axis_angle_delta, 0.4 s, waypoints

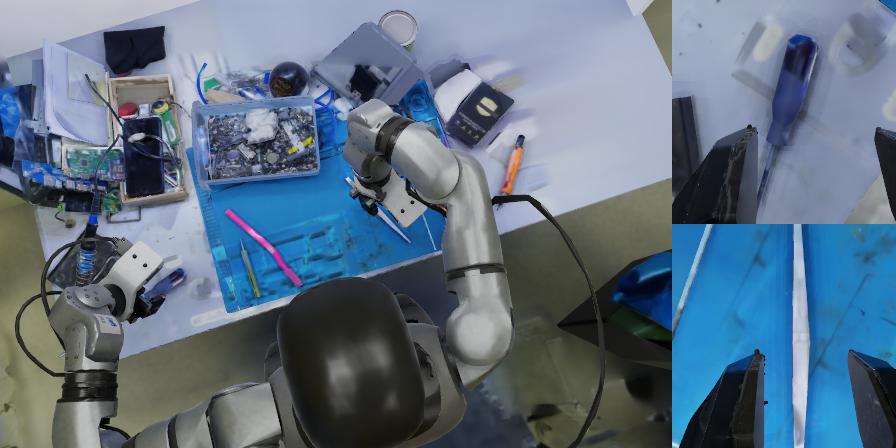R 249 -122 61, -24 -12 -96, -44 90 0, 33. L 217 269 93, 19 -29 -94, -83 -56 1, 47. Camera 42 24 1045, 19 -6 -98, -29 -96 0

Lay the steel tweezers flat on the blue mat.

right position: 0.0 0.0 -5.2; rotation: -0.24 -0.26 0.94 0.1; gripper: 3.4
left position: 0.0 0.0 0.0; rotation: -0.49 0.08 -0.87 0.1; gripper: 4.6
